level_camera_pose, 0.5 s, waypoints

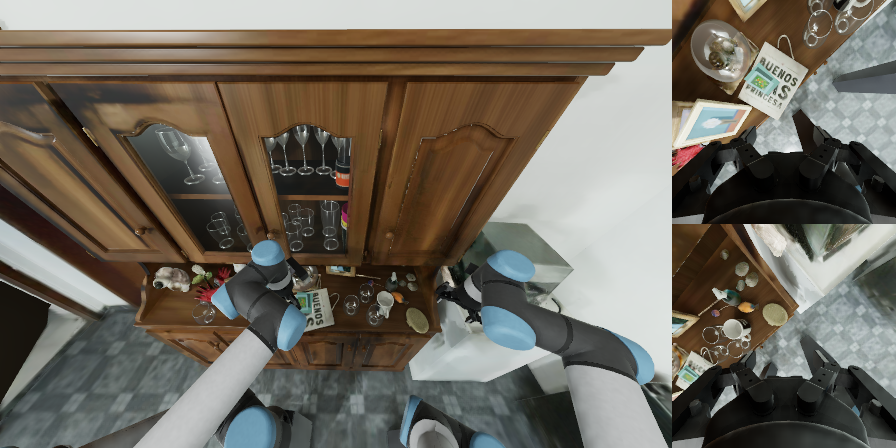R 390 629 282, 0 100 10, 73 7 -68, 85. L -173 668 329, 3 100 2, 69 0 -72, 85. Camera 960, 0 66 75, 100 0 0
R598657320500600510573507432085 L457667332503600502569500428085

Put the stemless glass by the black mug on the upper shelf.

R567622320485579559588537472085 L510679331538583540574498432085
